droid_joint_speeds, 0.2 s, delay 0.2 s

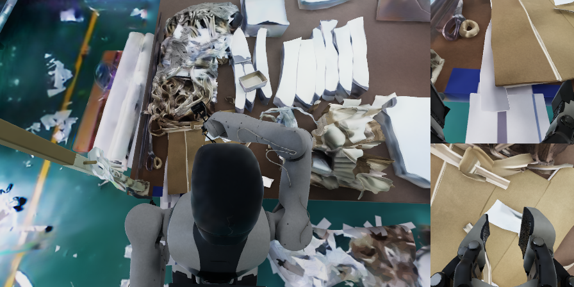R joints 35 -88 -38 -86 47 28 29, 488 68 140, 41 25 -88, 59 -80 5, 36. L joints 171 -96 -96 -122 92 -9 49, 99 264 71, 99 0 -17, 0 -100 1, 121. Camera 22 9 1166, 33 2 -94, 3 -100 -1

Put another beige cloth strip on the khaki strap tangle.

[0.03, 0.10, 0.00, -0.33, -0.06, 0.00, 0.12, 0.66, 0.00, 0.00, 0.00, 0.00, 0.00, 0.00, 0.00, 0.00]
